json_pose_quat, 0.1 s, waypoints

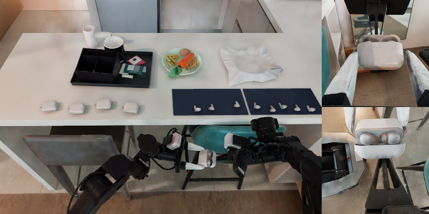R 335 -185 52, 13 75 -64, 98 -17 -1, 0. L 341 -129 52, -16 -98 9, -99 16 2, 59. Camera 1 2 749, 62 1 -79, 4 -100 1
{"right": {"position": [0.335, -0.185, 0.052], "rotation": [0.274, -0.696, -0.581, -0.320], "gripper": 0.000}, "left": {"position": [0.341, -0.129, 0.052], "rotation": [0.566, 0.441, -0.512, 0.473], "gripper": 0.059}}

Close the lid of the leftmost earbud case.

{"right": {"position": [0.333, -0.178, 0.065], "rotation": [0.280, -0.691, -0.583, -0.324]}, "left": {"position": [0.341, -0.129, 0.053], "rotation": [0.565, 0.440, -0.512, 0.475], "gripper": 0.019}}
